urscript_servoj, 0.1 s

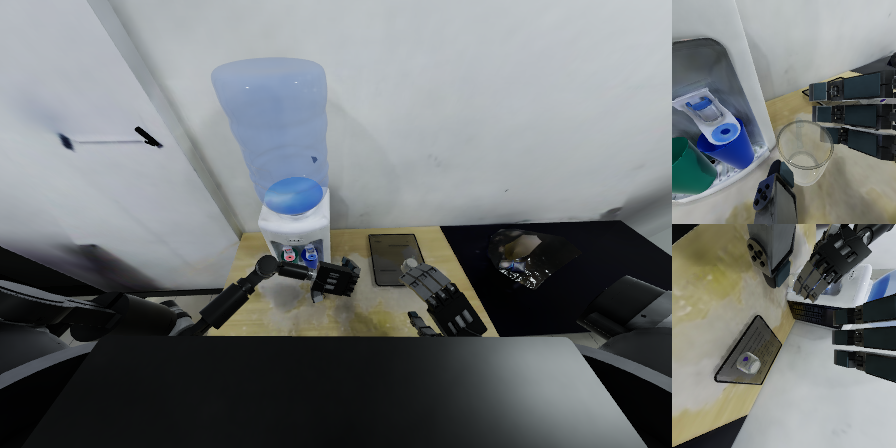R joints 68 -45 -126 -83 33 -77 -30, 260 -255 262, 57 18 -80, -82 6 -57, 92, tips -109 -50 141, -144 -155 138, -119 -175 137, -93 -193 128. L joints -93 -75 -73 85 -71 -59 -46, 412 12 145, 79 21 -58, 35 -93 13, 47, tips -109 59 136, -124 132 132, -91 140 132, -61 151 126. Torso joints 105. Base. Camera 40 1 891, 66 0 -75, 0 -100 1
servoj([1.1797, -0.7799, -2.1947, -1.4506, 0.5712, -1.3363, -0.5212]) # right
rq_move(48) # right
set_thumb([-0.109, -0.050, 0.141]) # right
set_index([-0.144, -0.155, 0.138]) # right
set_middle([-0.119, -0.175, 0.137]) # right
set_ring([-0.093, -0.193, 0.128]) # right
servoj([-1.6213, -1.3165, -1.2677, 1.4860, -1.2316, -1.0236, -0.7984]) # left
rq_move(149) # left
set_thumb([-0.109, 0.059, 0.136]) # left
set_index([-0.124, 0.132, 0.132]) # left
set_middle([-0.091, 0.140, 0.132]) # left
set_ring([-0.061, 0.151, 0.126]) # left
set_torso([0.105])
set_base([0.000, 0.000, 0.0000])

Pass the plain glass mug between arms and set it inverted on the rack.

rq_move(50) # right
set_thumb([-0.108, -0.050, 0.140]) # right
set_index([-0.144, -0.154, 0.138]) # right
set_middle([-0.118, -0.174, 0.137]) # right
set_ring([-0.093, -0.192, 0.128]) # right
servoj([-1.6429, -1.3038, -1.2645, 1.5858, -1.1829, -1.0675, -0.9223]) # left
rq_move(152) # left
set_thumb([-0.109, 0.058, 0.136]) # left
set_index([-0.124, 0.132, 0.131]) # left
set_middle([-0.091, 0.141, 0.132]) # left
set_base([0.000, 0.000, -0.0003])
